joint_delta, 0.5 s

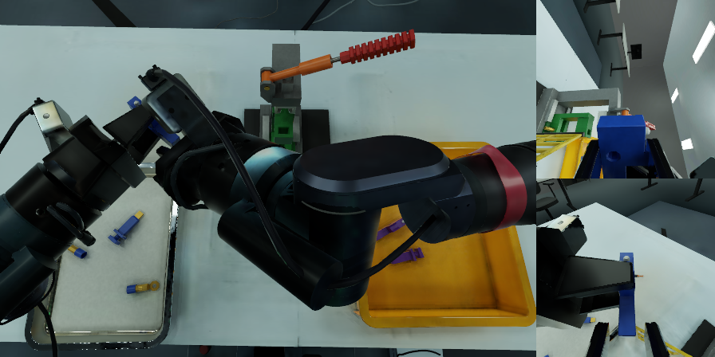R joints -69 -36 74 -127 -2 59 -23, 290 130 257, 49 71 -51, 78 -62 -11, 31. L joints 13 44 -5 -128 -39 -13 -64, 313 169 266, 78 -61 -10, 2 -13 99, 39. Camera 139 14 612, 29 0 -96, 1 -100 1

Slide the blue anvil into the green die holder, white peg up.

R497508500516500493499497 L500500500500500500500461
